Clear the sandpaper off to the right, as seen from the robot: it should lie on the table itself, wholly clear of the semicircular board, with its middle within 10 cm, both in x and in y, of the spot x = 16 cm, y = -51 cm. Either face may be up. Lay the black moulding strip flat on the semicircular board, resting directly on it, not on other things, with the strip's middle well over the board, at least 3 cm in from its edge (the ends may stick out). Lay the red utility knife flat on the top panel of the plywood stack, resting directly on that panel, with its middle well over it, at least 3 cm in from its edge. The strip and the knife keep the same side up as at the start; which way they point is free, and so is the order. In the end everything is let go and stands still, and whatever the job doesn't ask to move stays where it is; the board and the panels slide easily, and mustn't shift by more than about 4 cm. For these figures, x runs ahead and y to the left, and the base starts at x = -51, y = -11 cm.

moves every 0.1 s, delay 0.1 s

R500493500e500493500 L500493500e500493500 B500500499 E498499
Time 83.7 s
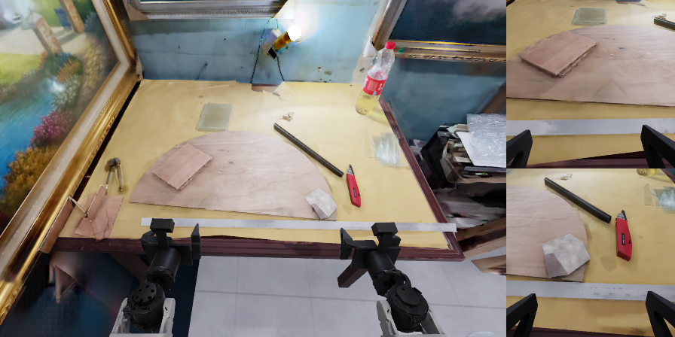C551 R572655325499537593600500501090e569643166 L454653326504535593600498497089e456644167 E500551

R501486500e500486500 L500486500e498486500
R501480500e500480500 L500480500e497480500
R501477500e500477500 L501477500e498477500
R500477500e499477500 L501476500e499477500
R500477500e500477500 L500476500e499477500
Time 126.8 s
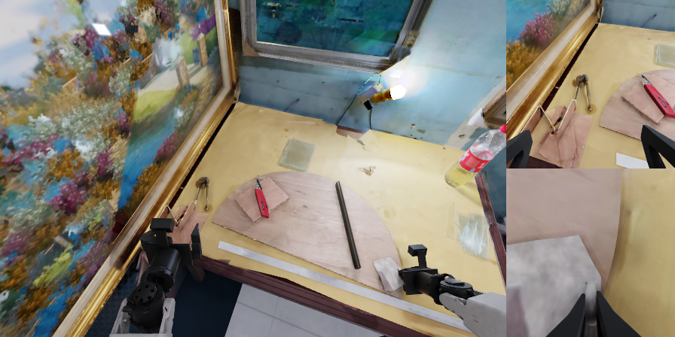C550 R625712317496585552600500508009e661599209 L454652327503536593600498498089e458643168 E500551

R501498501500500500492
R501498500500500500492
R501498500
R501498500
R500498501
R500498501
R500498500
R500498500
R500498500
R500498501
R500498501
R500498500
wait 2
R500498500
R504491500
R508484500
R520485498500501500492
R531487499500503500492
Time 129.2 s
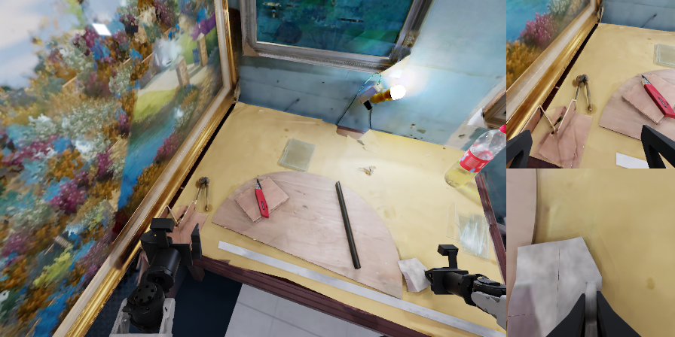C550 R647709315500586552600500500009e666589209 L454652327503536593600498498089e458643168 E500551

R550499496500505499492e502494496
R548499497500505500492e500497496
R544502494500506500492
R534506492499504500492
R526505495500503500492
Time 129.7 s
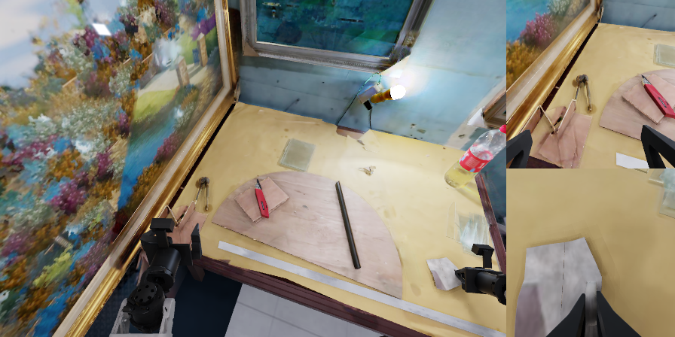C550 R671709315505585552600500491009e667586209 L454652327503536593600498498089e458643168 E500551

R521506498
R516507500
R512506502
R510505502
R505502502
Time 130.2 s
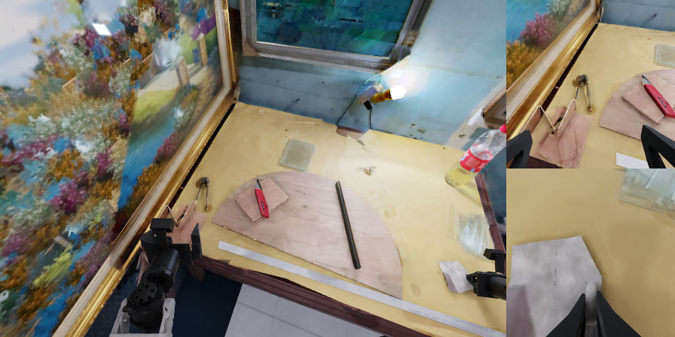C550 R681712313506585552599499489009e666589209 L454652327503536593600498498089e458643168 E500551

R501499502
R498498502
R498498502
R498498502
R498498501
R498499501
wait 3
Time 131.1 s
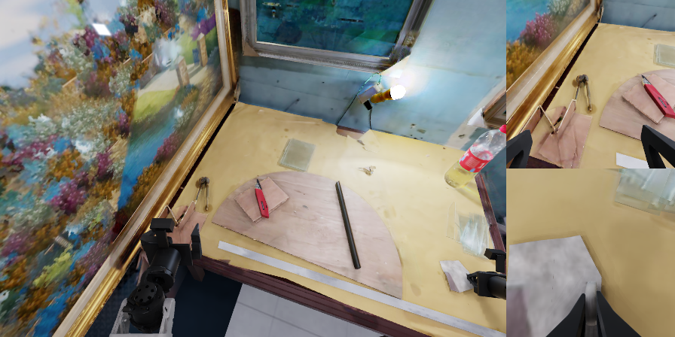C550 R682713314506585552599500488009e665590209 L454652327503536593600498498089e458643168 E500551

R500498500
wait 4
R501498500500500500528
R500498500500500500528
R500498500500500500521
hold
hold
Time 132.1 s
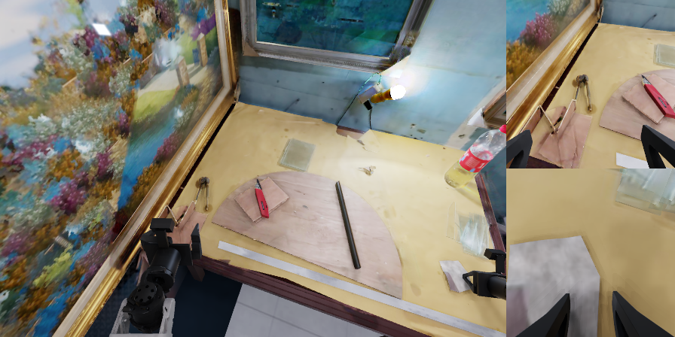C550 R682713314506585552599500488035e665590209 L454652327503536593600498498089e458643168 E500551

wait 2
R500488500
R501478500
R501470493
R504470493
R503472488
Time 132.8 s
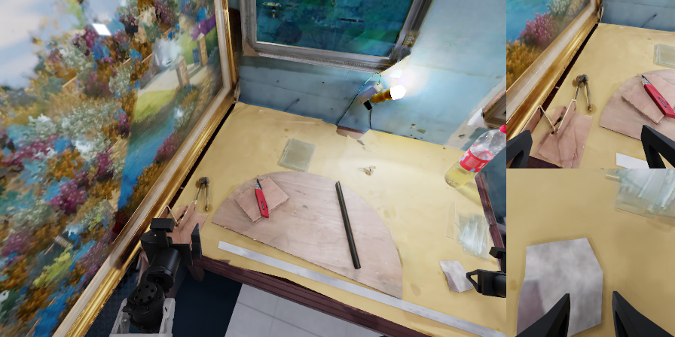C550 R681706313506585552599501488035e668582209 L454652327503536593600498498089e458643168 E500551

R501476488
R498481482
R500482481
R500486484
R499487483498498499500
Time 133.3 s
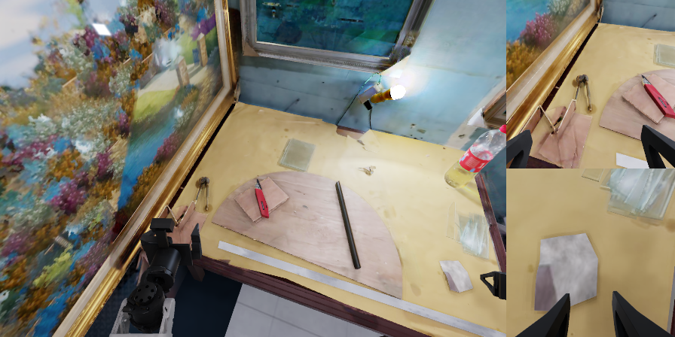C550 R681695307506585553599501488035e673561215 L454652327503536593600498498089e458643168 E500551

R499483483
R497487483
R501490494
R500494503
R498498501
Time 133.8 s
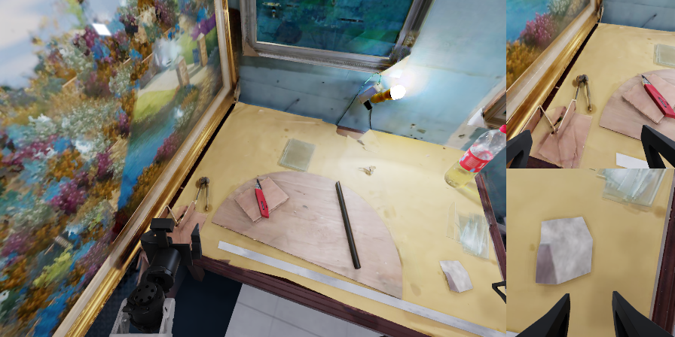C550 R681691301506585552599499489035e674548222 L454652327503536593600498498089e458643168 E500551

R498499500
R498499500
R498499500
hold
hold
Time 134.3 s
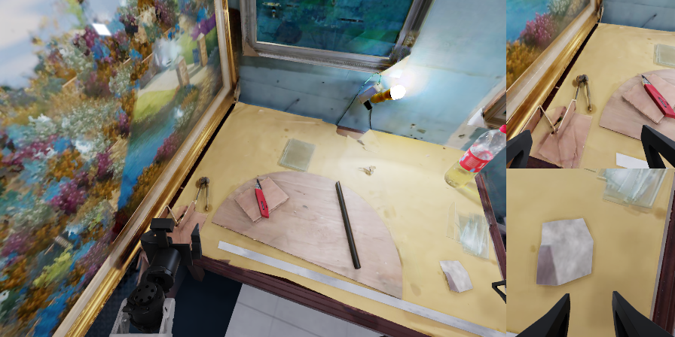C550 R681691301506585552599499489035e674548223 L454652327503536593600498498089e458643168 E500551

hold
hold
hold
R500498500
hold
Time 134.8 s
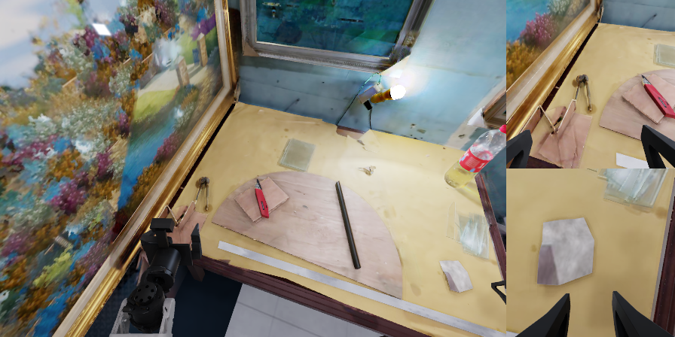C550 R681691301506585552599499489035e674548222 L454652327503536593600498498089e458643168 E500551

hold
R500498500
hold
R500498500
